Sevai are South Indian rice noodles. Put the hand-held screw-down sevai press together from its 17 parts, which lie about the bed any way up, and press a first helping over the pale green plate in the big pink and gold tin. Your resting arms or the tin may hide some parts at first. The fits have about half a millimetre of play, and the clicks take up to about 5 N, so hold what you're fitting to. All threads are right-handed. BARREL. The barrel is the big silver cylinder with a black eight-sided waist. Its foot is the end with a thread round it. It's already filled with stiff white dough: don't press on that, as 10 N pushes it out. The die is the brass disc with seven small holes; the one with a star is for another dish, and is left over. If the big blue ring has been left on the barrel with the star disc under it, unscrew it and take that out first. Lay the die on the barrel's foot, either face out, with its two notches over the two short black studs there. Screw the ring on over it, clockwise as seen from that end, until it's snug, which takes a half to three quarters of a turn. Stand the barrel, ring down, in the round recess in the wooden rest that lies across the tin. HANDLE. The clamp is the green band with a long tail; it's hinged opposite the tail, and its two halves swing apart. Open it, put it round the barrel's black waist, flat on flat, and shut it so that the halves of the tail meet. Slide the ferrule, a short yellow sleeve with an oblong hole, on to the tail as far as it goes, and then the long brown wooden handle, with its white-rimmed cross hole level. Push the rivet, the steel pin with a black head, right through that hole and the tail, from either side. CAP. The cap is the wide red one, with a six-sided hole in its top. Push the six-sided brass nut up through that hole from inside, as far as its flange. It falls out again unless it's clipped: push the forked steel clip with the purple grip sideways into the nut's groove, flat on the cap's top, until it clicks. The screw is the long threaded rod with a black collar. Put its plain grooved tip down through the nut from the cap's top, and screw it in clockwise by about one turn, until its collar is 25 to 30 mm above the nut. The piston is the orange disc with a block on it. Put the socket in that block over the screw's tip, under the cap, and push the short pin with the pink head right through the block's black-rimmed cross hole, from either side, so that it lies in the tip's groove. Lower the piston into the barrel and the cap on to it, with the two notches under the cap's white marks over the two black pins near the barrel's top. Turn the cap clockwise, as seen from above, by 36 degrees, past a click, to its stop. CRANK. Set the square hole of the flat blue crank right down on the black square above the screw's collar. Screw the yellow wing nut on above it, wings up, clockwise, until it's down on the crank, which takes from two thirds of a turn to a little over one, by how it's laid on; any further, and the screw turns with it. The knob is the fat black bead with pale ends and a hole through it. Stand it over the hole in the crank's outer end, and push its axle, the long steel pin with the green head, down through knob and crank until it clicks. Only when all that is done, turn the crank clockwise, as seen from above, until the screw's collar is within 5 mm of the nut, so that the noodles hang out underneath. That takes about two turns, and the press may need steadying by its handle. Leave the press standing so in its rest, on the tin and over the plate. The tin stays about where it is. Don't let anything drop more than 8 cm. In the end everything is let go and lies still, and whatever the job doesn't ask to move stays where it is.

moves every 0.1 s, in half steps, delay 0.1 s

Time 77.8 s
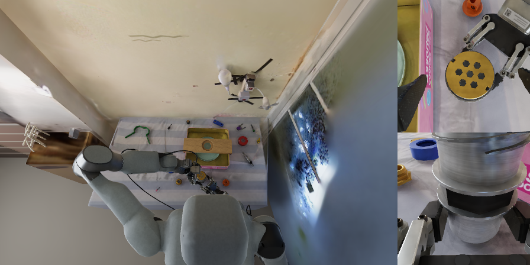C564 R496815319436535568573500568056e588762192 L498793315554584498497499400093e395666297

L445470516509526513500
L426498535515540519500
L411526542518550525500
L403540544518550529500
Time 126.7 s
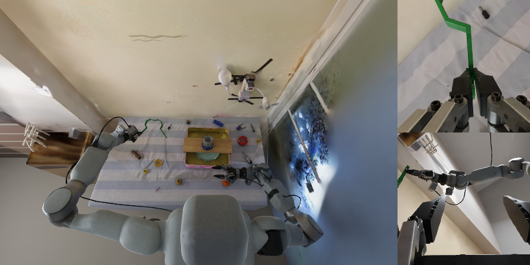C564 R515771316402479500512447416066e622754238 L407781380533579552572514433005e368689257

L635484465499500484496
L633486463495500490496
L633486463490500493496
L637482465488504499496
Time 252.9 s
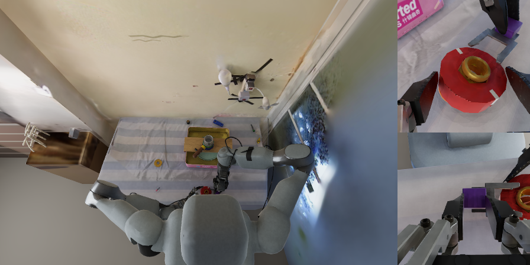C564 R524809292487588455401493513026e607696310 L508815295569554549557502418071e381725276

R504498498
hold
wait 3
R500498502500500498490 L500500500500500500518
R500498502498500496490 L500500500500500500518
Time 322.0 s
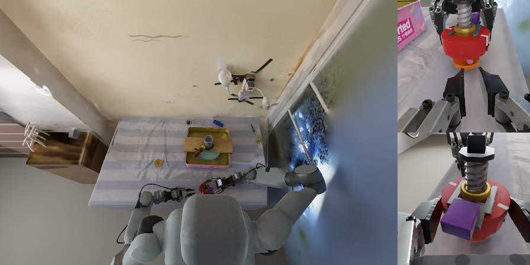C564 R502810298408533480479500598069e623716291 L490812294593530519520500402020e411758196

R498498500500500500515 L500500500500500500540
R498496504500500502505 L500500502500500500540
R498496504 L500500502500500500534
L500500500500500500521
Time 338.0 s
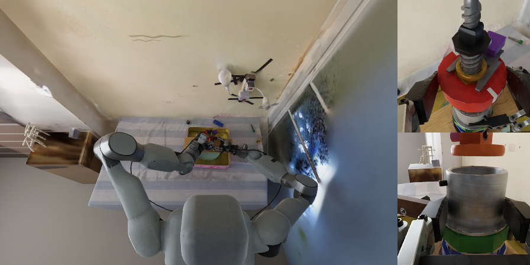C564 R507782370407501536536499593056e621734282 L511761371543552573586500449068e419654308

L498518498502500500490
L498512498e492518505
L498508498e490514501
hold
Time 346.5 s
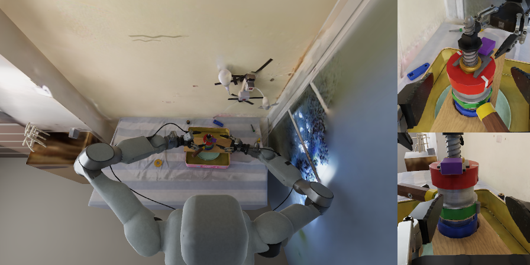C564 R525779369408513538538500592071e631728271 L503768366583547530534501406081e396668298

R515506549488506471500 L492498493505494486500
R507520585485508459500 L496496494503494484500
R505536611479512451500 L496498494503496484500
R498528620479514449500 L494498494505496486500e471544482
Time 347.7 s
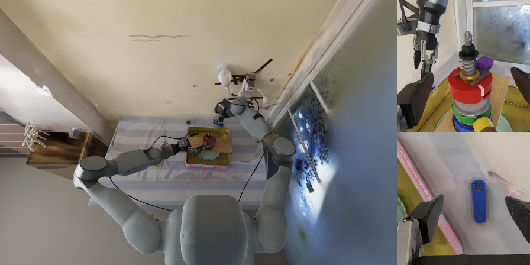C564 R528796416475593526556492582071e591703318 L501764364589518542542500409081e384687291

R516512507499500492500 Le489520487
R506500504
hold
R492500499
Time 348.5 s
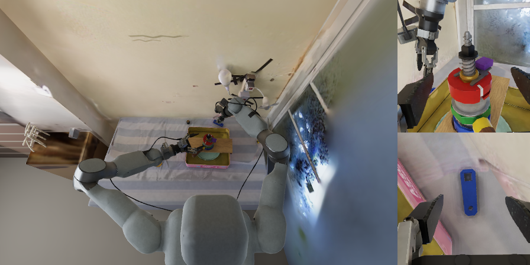C564 R532799418481595526557489582071e584698321 L501764363589517542543500410081e383690289

Re492472503
Re477446509
R510500503e471442508
R512500503
R508496507
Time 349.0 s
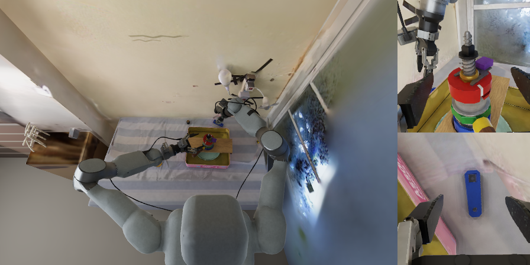C564 R532800417481595524557490582071e581693322 L501764363589517542543500410081e383690289

R497490508
R498492506
R498494506
hold
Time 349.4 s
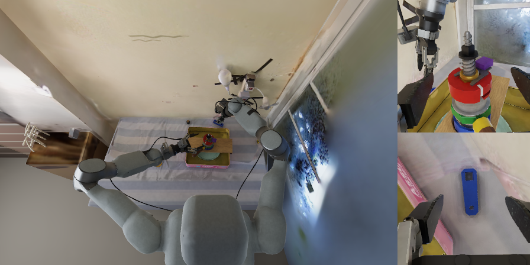C564 R532799418481595525557490582071e581692322 L501764363589517542543500410081e383690289

hold
hold
hold
hold
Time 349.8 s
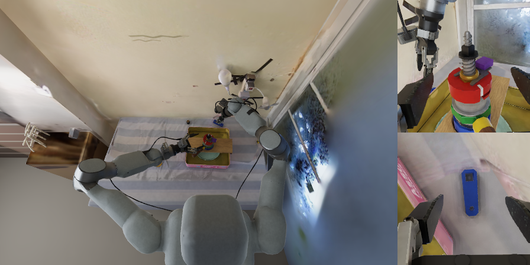C564 R531799418481595525557490582071e580691322 L501764363589517542543500410081e383690289

hold
hold
R498518506500500498466
R495538510500498498466
R493556508498498498476
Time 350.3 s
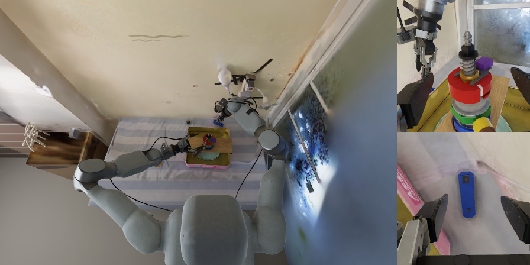C564 R530801420481595526556488582044e577694323 L501764363589517542543500410081e383690289

R499562508498500498493
R502554506
R504550500
R504542498
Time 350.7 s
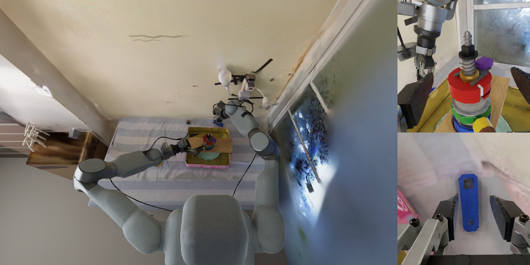C564 R530811421482595526556488582038e571701324 L501764363589517542543500410081e383690289

R502538496
R502532496
R502528496
R500518496
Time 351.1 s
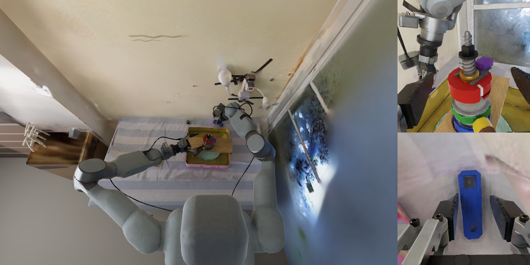C564 R530817421482595526556488582038e569706323 L501764363589517542543500410081e383690289

R500510494
R500504496
R500504496
R500504496
R500504496
R502504496
R500504496
hold
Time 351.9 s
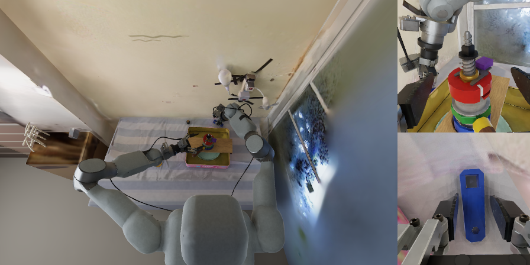C564 R530818421482595526556488582038e569707323 L501764363589517542543500410081e383690289

hold
hold
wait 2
R500500500500500500472
R500500500500500500472
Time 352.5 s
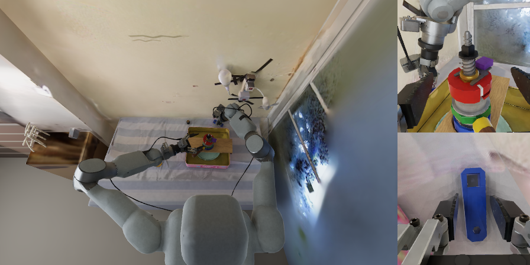C564 R530818421482595525556489582030e569707323 L501764363589517542543500410081e383690289

R500500500500500500481
R500500500500500500486
R500500500500500500486
R500500500500500500486
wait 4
R500488500 L500500500500500500461
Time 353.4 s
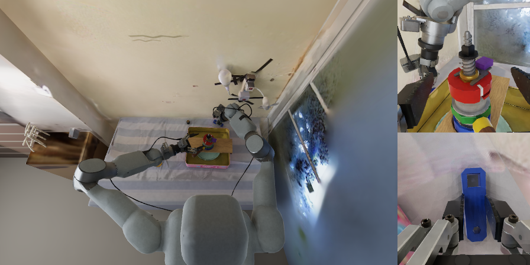C564 R530818421482595525556489582025e569706323 L501764363589517542543500410081e383690289

R500478500 L500500502500500500461
R500468504 L500500502500500500470e491520487
R498466506 L500500500500500500489e487526483
R498468504 L500498502
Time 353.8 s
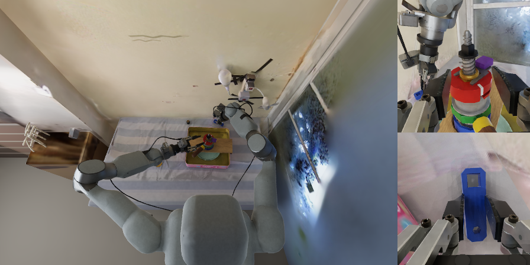C564 R530815420482595525556489582025e571704323 L501764364589517542543500410043e382692288

R498468504
R500468504
R498466502 Le489526483
R498468502 L500502500e487528481
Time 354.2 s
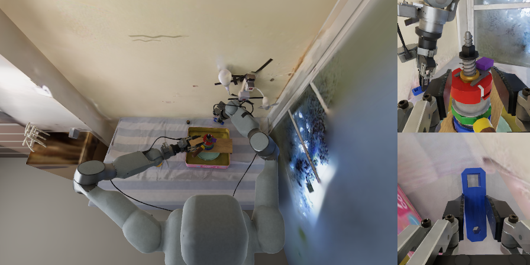C564 R530809420482595525556489582025e573699324 L501764363589517542542500409043e381693287

R498468502
R498468502 L500502500
R498466502e500466500 L500502502
R498466502e498466500
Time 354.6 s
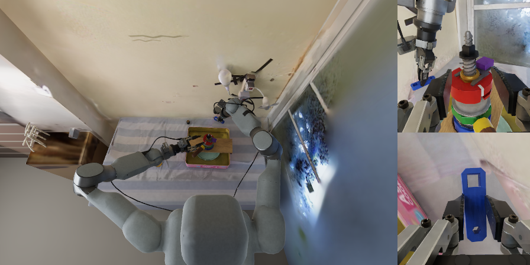C564 R530803420481595525557490582025e574695323 L501764364589517542543500410043e380696285

R502468502 Le493522488
R498470500 Le491522485
R500470500 L500498502
R502466502
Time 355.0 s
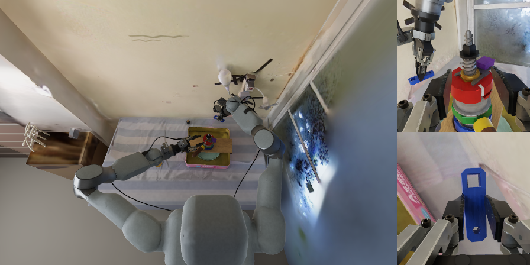C564 R530798420482595525556489582025e575689323 L501764364589517542543500410043e379698284

R498464502
R495422486500498500490e513430489
R490382467498496502490e523396479 L502502500
R490356465500494500490 Le495518490
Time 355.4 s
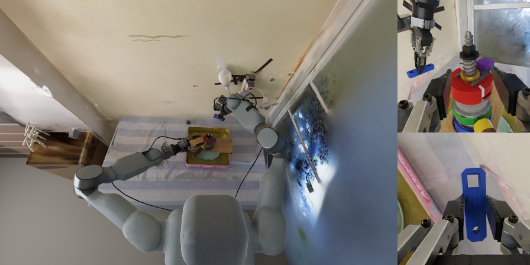C564 R529788417481595524555490583025e578682321 L501764364589517542543500410043e379698284

R488360461500494502490 Le495518490
R478382434498492504490 L498498504
R472400412496490504490e521392447
R464440383494488506490e520400443 L502500502
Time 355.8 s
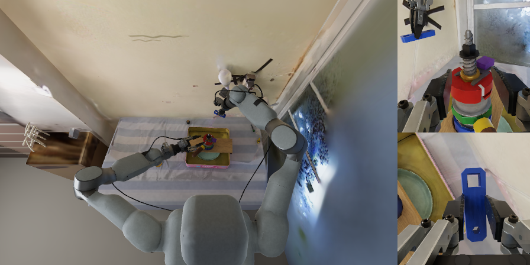C564 R525760404477595521552494585025e585660313 L501764364589517542543500410043e379700283

R466470370496486502490
R467486360494486504490
R461478359492484505490
R467460388494486506490e502430444 Le497514492
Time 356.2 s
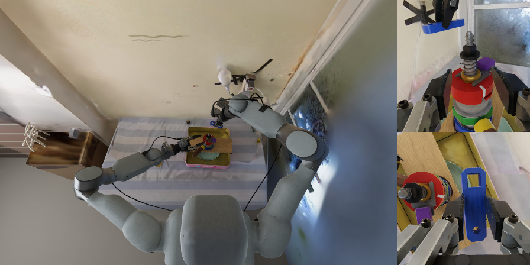C564 R519755378473595515544499590025e591646302 L501764364589517542543500410043e379701283

R474446414496490504490e482422443 Le497514492
R493474455
R497510482
R500520494e478486499
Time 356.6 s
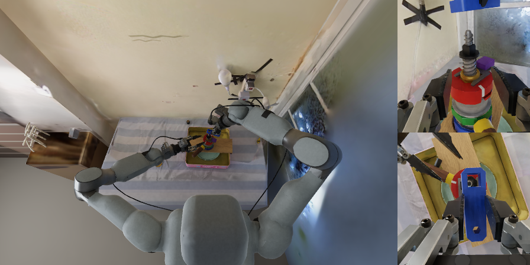C564 R515749367470595512540501592025e591637295 L502764364589517542543500410043e378702282

R500508496e478484497
R504498500
R500496502
hold
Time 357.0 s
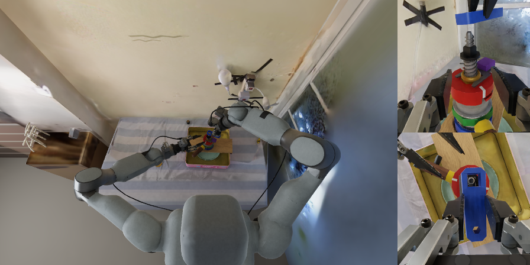C564 R516751366471595512540501592025e588636295 L502764364589517542543500410043e379702282

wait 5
L514504507
L527508514
L537506514
L535506516
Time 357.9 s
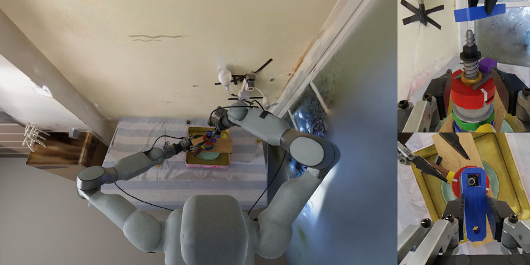C564 R515751366471595512540501592025e588636295 L506765366589517542543500410043e381703285

L533506514
L531506514
L519504509
L508500505
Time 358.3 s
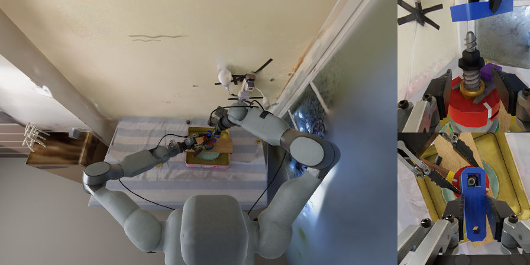C564 R515751366471595512540501592025e588636295 L511766369589517542543500410043e384705289

hold
hold
hold
L502500500500500498466
L502500500500500498466
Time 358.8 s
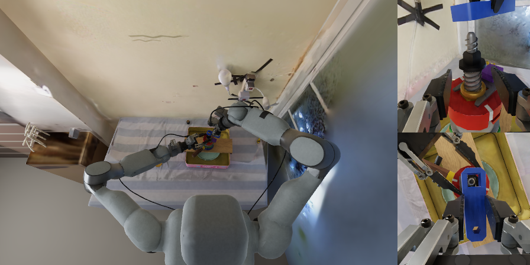C564 R515751366471595512540501592025e588636295 L511766369589517542543500410033e384705290

L500500500500500500476
L500498500500500500490
L500500500500500500490
L500500500500500500489
hold
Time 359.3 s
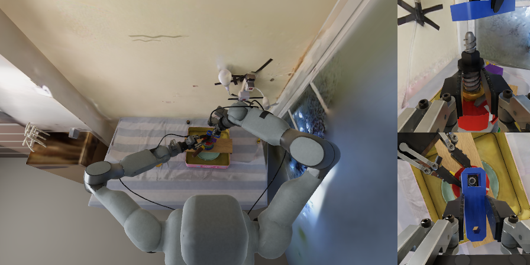C564 R515751366471595512540501592025e588636295 L511767369589517542543500410020e384705290

hold
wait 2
R498506498504502500490
R496510498506504500490
R499508492e485484491
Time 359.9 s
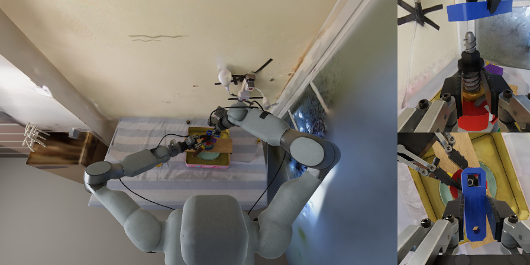C564 R515752367471595514541499591025e587635295 L511767369589517542543500410020e384705290

R500502496e482484493
R504502498
R502504498
hold
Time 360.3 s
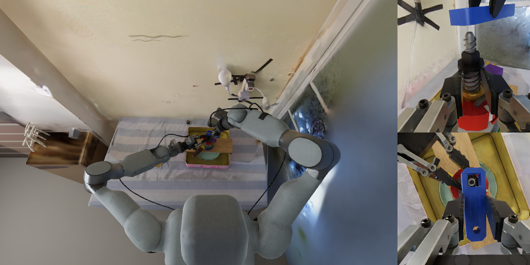C564 R515752366471594515542499591025e586633294 L511767369589517542543500410020e384705290

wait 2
R500504498
R500504498
R500506498e476486496
R500508500e472484496
R504504500
R504502500
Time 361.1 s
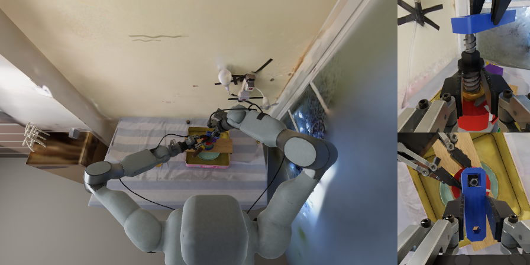C564 R515754366471594515541499591025e582632294 L511767369589517542543500410020e384705290

R500506500
R500512500e488498501
R500512500e486496501
R502512498
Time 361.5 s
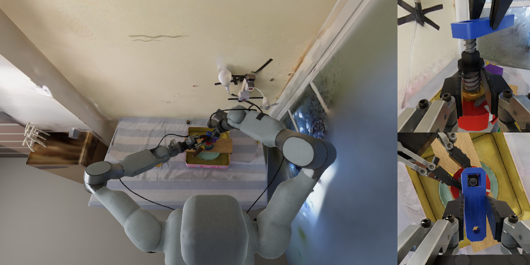C564 R515755366471594515541499591025e581632294 L511767369589517542543500410020e384705290

R500512500
R500512500
R500514498
R500514500
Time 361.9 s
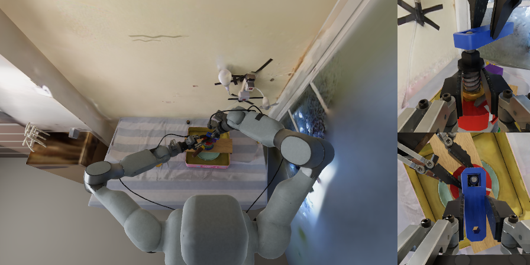C564 R515757366471594515541499591025e580632295 L511767369589517542543500410020e384705290

R500514498
R500512498
R500510500
R500510498
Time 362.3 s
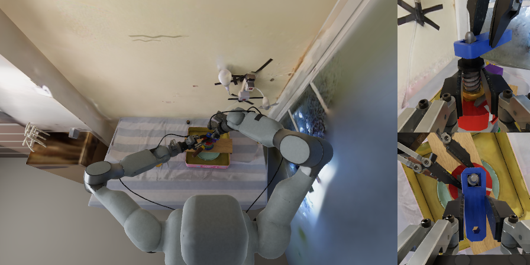C564 R515759366471594515541499591025e580633296 L511767369589517542543500410020e384705290

R500510498
R498510498
R498510498
R500508498
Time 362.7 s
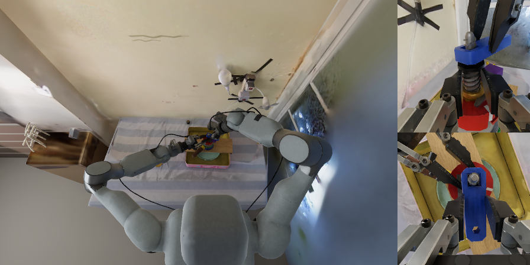C564 R515761366471594515542499591025e580634297 L511767369589517542543500410020e384705290

R500500500
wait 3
R500500500500500500520
R500500500500500500520
R500500500500500500516
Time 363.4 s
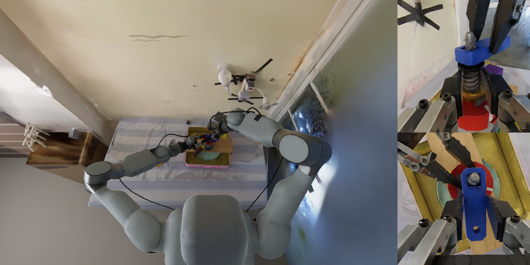C564 R515761366471594515541499591033e580634297 L511767369589517542543500410020e384705290

R500500500500500500505
hold
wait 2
R504492498
R506482496
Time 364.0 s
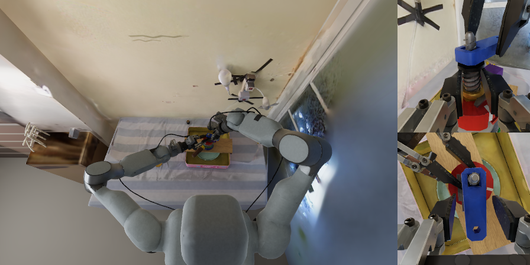C564 R515761366471594515541499591043e580634297 L511767369589517542543500410020e384705290

R508474499
R510472499
R510472497
R510474497
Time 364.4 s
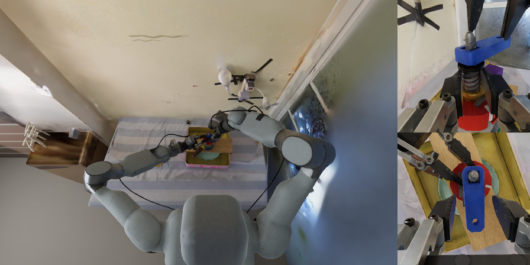C564 R516756365471595515541499591043e582631294 L511767369589517542543500410020e384705290

R524476504500508500500
R540476509500518498500
R576502527502536494500e503484480
R604528541503552490500e497492490
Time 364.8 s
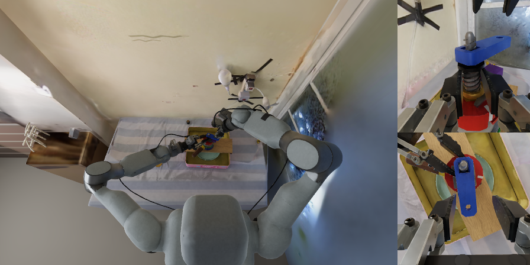C564 R524752368474595519554498584043e583630291 L511767369589517542543500410020e384705290

R618556538501556488500
R610566533501554490500
R613562517508554499500
R618550510516556503500
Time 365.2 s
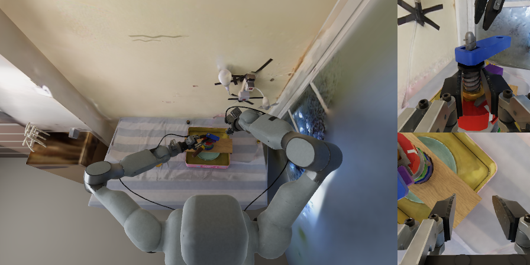C564 R547763377489595531583491556043e586631291 L511767369589517542543500410020e384705290

R617540494522556505500e550506477
R607528487526554508500e554508473
R608528479526552508500
R605532481528552508500
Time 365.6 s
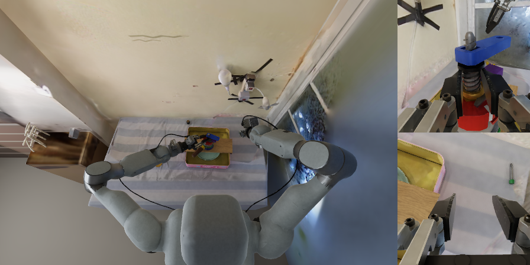C564 R568769378500588548597489521043e595634289 L511767369589517542543500410020e384705290

R595560480525548510500
R588590478521544509500e572590529
R574618479514536507500e561612546
R553628483512530507500
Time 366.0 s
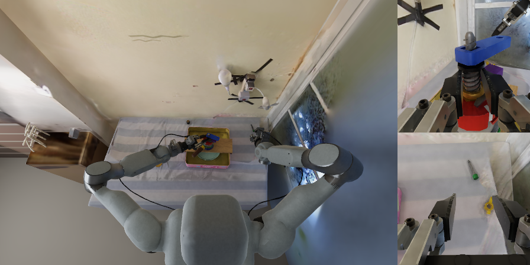C564 R589784376515576563598495483043e608649292 L511767369589517542543500410020e384705290

R547618491510524505500
R547610489508522503500
R536582494508518503500e529596518
R526564494506512502500e534580502
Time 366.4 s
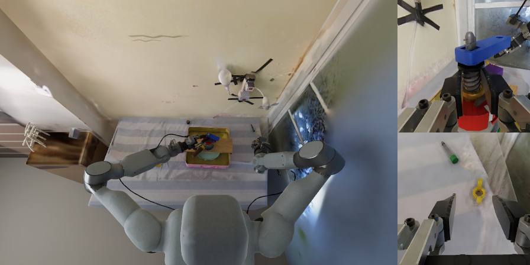C564 R597805374523572565595499469043e612668301 L511767369589517542543500410020e384705290

R516530499504508502500
R508510501
R504498504
R504500500
